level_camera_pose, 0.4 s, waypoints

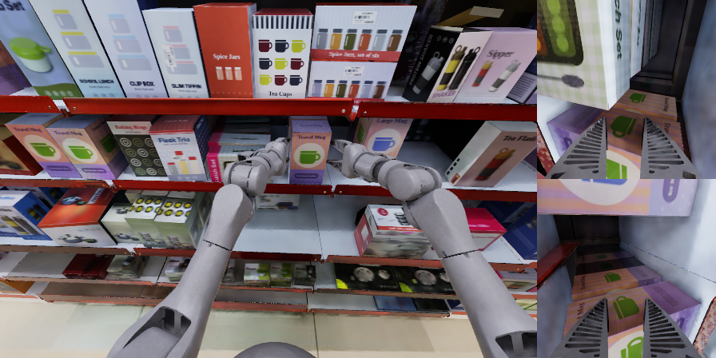R 221 439 648, -29 36 89, -1 93 -38, 60. L 64 436 656, 35 35 87, 1 -93 37, 59. Camera 585, 0 66 75, 100 0 0
R555610412471536589499593462060 L516609414535535587501407537059

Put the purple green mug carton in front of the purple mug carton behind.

R553610412469535588499593463059 L518610413537535586501407537060
